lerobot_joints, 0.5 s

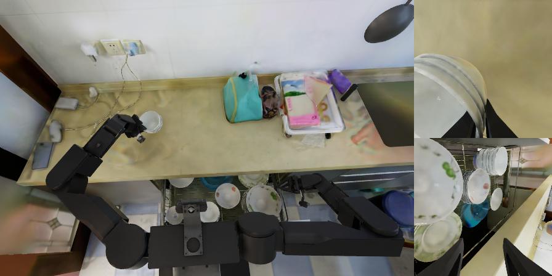R joints -39 97 83 -95 45 -32 -58, 215 -413 3, 4 78 -62, 4 62 78, 45. L joints 84 -49 -78 86 -39 -61 40, 540 250 102, 30 -40 -87, -49 71 -50, 9. Camera -11 -49 1021, 46 -2 -89, -7 -100 -1
{"right_j1.pos": -38.8, "right_j2.pos": 96.6, "right_j3.pos": 82.9, "right_j4.pos": -95.4, "right_j5.pos": 45.4, "right_j6.pos": -32.0, "right_j7.pos": -58.5, "right_grip.pos": 45, "left_j1.pos": 84.3, "left_j2.pos": -48.6, "left_j3.pos": -78.0, "left_j4.pos": 86.2, "left_j5.pos": -39.2, "left_j6.pos": -61.2, "left_j7.pos": 39.8, "left_grip.pos": 9}

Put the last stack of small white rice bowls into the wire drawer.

{"right_j1.pos": -38.8, "right_j2.pos": 96.6, "right_j3.pos": 82.9, "right_j4.pos": -95.4, "right_j5.pos": 45.4, "right_j6.pos": -32.0, "right_j7.pos": -58.5, "right_grip.pos": 46, "left_j1.pos": 82.1, "left_j2.pos": -55.3, "left_j3.pos": -76.3, "left_j4.pos": 101.4, "left_j5.pos": -35.4, "left_j6.pos": -61.4, "left_j7.pos": 38.1, "left_grip.pos": 3}
